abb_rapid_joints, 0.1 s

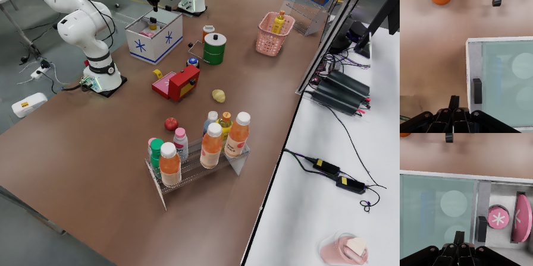R joints -2 -56 74 -132 55 101 41, 22 -54 246, -2 1 -100, 8 -100 -1, 0. L joints -57 -25 -32 -148 -15 126 -76, 20 119 249, 1 0 -100, 1 -100 0, 1. Camera 867 -1152 877, -24 54 -81, 88 47 5
T_ROB_R: MoveAbsJ [-1.8,-56.0,74.2,-131.5,55.5,100.8,41.3], vmax, fine, tool0;
T_ROB_R: g_MoveTo 0.0;
T_ROB_L: MoveAbsJ [-56.7,-24.8,-31.9,-147.5,-15.3,125.8,-75.8], vmax, fine, tool0;
T_ROB_L: g_MoveTo 0.5;

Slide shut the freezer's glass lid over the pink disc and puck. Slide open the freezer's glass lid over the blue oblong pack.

T_ROB_R: MoveAbsJ [-2.3,-57.2,74.6,-130.9,54.8,99.9,45.8], vmax, fine, tool0;
T_ROB_L: g_MoveTo 0.1;
